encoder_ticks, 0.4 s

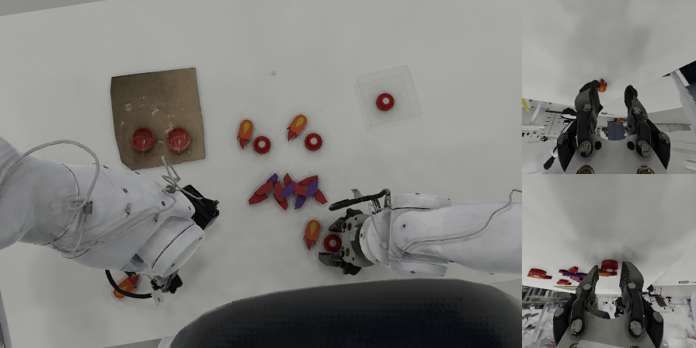R joints -25 -42 -24 -107 137 -1 -36, 245 -111 15, 7 33 -94, -98 20 0, 38. L joints -12 -84 65 -102 -35 19 -31, 228 184 49, -18 19 -97, -76 -65 1, 41. Camera 187 18 1088, 17 -2 -98, -12 -99 0
1765,1568,1771,833,3610,2034,1643,38,1908,1087,2786,892,1644,2259,1697,41

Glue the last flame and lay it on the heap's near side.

1766,1568,1770,833,3610,2035,1643,39,1908,1084,2811,908,1696,2224,1639,42
